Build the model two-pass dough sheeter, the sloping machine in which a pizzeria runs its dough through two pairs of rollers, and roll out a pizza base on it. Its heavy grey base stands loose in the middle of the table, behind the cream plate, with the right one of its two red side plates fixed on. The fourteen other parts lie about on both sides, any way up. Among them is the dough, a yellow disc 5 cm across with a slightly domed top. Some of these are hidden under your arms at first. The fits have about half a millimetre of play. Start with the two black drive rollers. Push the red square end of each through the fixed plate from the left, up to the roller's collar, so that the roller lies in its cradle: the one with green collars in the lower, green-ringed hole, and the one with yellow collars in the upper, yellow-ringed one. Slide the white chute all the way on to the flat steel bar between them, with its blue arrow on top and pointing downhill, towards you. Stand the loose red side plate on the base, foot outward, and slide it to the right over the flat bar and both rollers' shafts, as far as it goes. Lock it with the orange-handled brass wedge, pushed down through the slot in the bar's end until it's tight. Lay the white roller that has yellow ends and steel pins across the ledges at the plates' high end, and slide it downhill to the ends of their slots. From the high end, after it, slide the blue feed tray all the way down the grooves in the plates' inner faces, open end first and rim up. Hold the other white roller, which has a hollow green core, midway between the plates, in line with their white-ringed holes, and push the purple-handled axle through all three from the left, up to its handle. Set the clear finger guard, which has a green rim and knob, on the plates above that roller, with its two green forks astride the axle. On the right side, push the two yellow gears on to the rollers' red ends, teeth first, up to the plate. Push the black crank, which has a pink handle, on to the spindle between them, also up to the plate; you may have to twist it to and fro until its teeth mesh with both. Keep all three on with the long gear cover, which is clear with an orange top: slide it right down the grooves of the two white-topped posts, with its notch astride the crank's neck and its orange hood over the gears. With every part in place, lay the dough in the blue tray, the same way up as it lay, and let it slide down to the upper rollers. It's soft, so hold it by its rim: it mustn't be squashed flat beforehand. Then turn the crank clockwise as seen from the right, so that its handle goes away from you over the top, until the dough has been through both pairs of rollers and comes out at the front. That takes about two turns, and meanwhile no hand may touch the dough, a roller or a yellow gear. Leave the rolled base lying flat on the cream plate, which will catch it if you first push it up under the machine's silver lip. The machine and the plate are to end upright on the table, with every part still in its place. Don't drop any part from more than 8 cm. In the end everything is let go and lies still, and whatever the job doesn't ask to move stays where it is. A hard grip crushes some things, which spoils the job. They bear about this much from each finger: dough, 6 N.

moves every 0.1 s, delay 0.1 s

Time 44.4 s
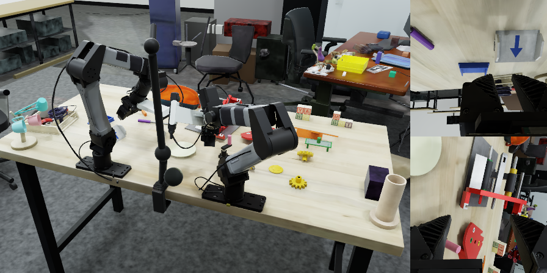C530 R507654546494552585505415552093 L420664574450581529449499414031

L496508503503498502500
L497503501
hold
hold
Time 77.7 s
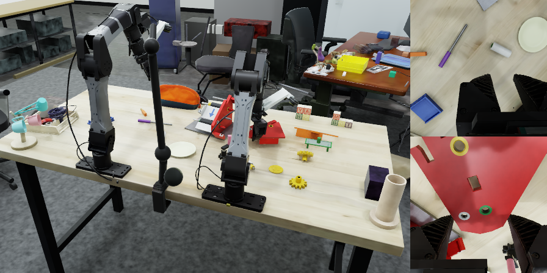C530 R549676562495600501533503406086 L452625581532595504537492407037

R501495503
R501496502
R501497502
R501498502
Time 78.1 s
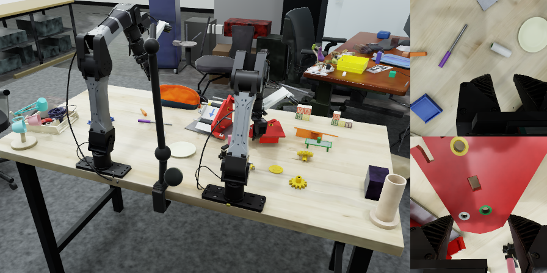C530 R549675562495600502533504406086 L452625581532595504537492407037

R501499501
R501499501
R501499501
R502499501
R502499501
R502499501
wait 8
R500487501
R500476501
R494463502504498497490
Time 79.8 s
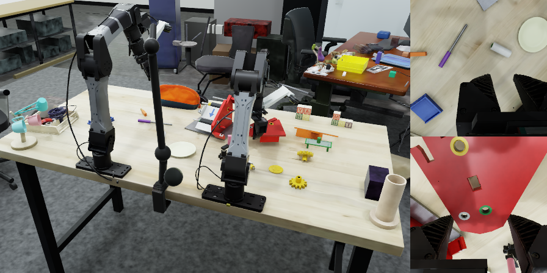C530 R549672563496600503534504406086 L452625581532595504537492407037

R487456501507497494490
R475450500515495491490
R464446500523493490490
R451452496527493492490
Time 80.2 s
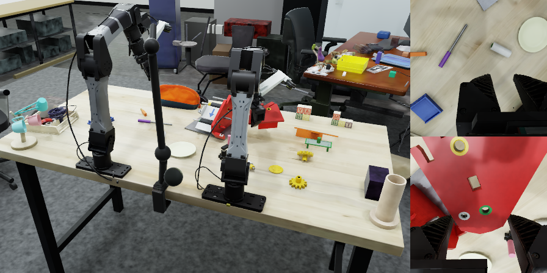C530 R543654566504598522541518411086 L452625581532595504537492407037

R443463490526494495490
R434481489523496499490
R430494490520497502490
R430504491518499505490
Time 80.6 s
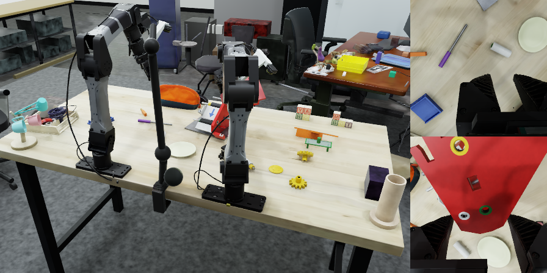C530 R519637566503582557552548430086 L452625581532595504537492407037

R431509493517500506490
R433513493516501508490
R434515494516501509490
R436519495517501512490
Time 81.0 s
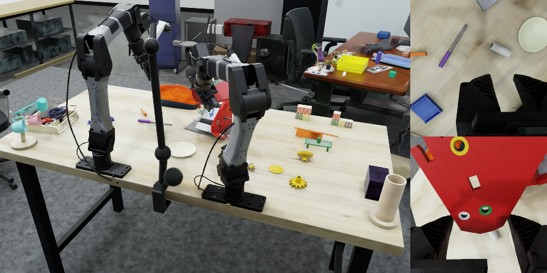C530 R491634566489562577551571450086 L452625581532595504537492407037

R437523495518500514490
R446532494517499516490
R454541494516498517490
R466555495510496514490
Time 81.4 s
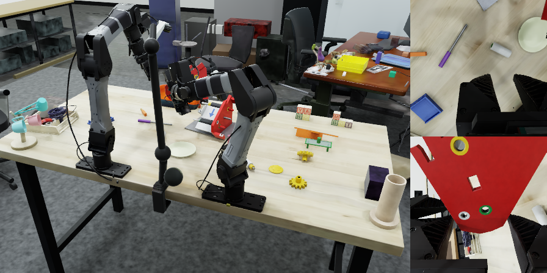C530 R468629566471526592528594482085 L452625581532595504537492407037

R472565494505494511490
R478563494502493509490 L507498495501500499500
R478558493501492507490 L514496490502500499500
R484557491497493501490 L526493482
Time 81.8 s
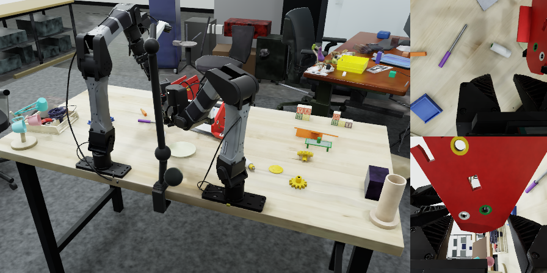C530 R461638567466506594509600497085 L453624580533594505536492407037

R489556491494494497490 L534490475
R493545491494495495490 L538490473
R495534491495495495490 L538489475500496500500
R495528491495495495490 L530500486500495501500
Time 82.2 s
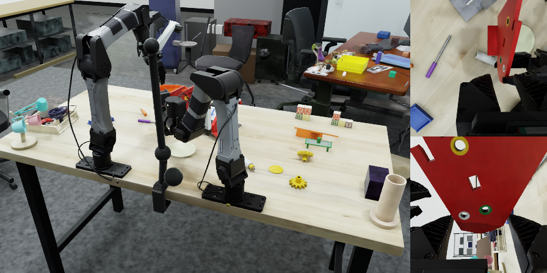C530 R459645567465506593507600496085 L466622569533594502532491406037

R495526490495494495490 L523513496499494502500
R495526491496495496490 L513522503499495503500
R495526491496495496490 L507526503498496504500
R495523493496496496490 L503518503499497503500
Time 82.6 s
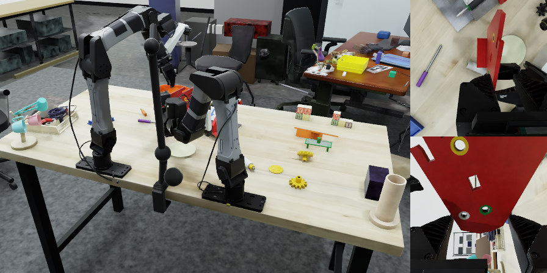C530 R459648566464508593509599495085 L472626568533594503535491407037

R496514495497496497490 L501509502500498502500
R497505497 L500503501
R499503498 L501502501
R501502500 L500502501
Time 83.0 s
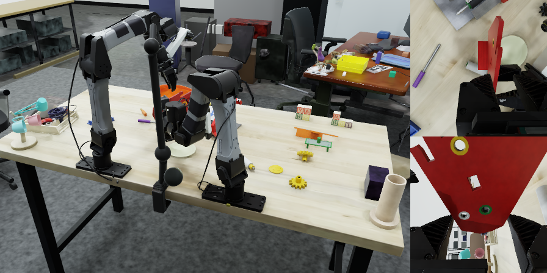C530 R457651564460510591511599493085 L472628568533594502536490407037

R501502500
hold
hold
hold
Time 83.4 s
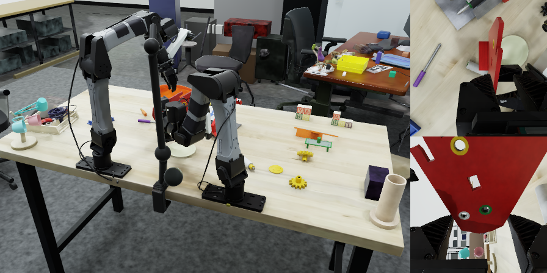C530 R457652564460511591511599493085 L472629568532595503536491407037

hold
hold
L504508501
L507518502499499500500
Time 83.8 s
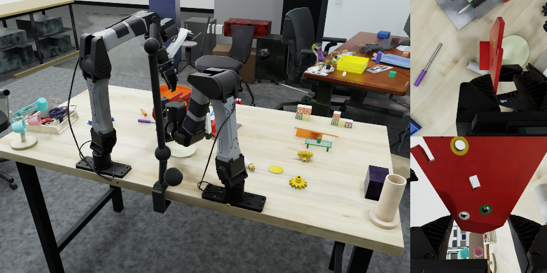C530 R457652564460511591511599493085 L473629569532595504536492407037

L507524501
L506526500
L505520500
L503516499
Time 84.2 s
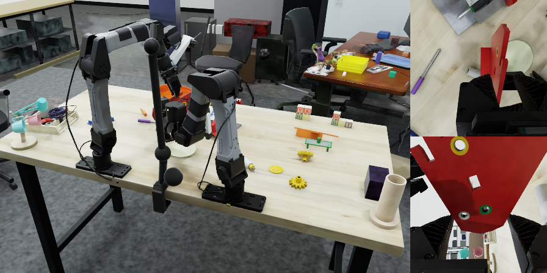C530 R457652564460511591511599493085 L476637569532595503537491407037

L502508499
L500504499
hold
hold
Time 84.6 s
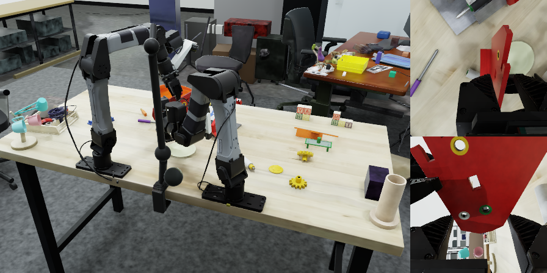C530 R458652564460511591511599493085 L476640569531595503537491408037

hold
L500499500500500500462
L500499500500500500462
L500499500500500500486
L500499500500500500493
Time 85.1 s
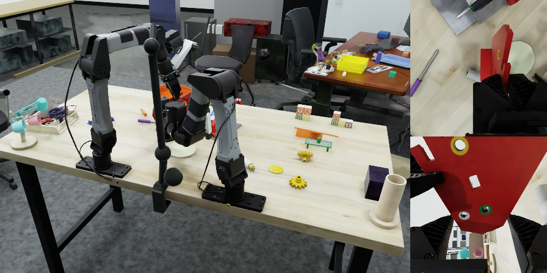C530 R458652564460511591511599493085 L476640569531595503537491408008

L500499500500500500493
L500499500500500500493
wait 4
R500500500500500500514
R500500500500500500509
R500500500500500500508
